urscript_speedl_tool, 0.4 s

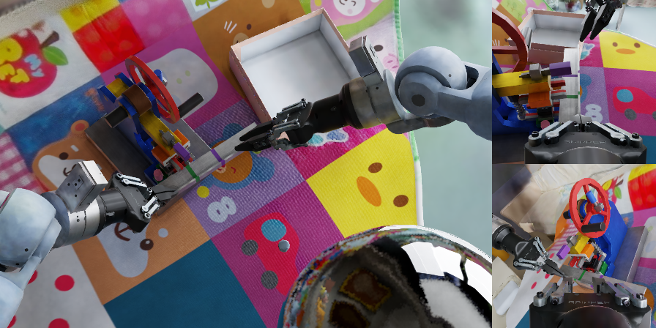R -4 953 437, -88 46 -10, 21 57 79, 29. L -116 1011 374, 57 71 41, 58 0 -81, 3. Camera 1113, 0 92 39, 100 0 0

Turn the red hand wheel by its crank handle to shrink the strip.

speedl(in_tool([0.062, 0.026, 0.002, 0.13, -0.07, -0.68]), a=5) # right
rq_move(168) # right
speedl(in_tool([0.000, 0.000, 0.000, 0.00, 0.00, 0.00]), a=5) # left
rq_move(255) # left
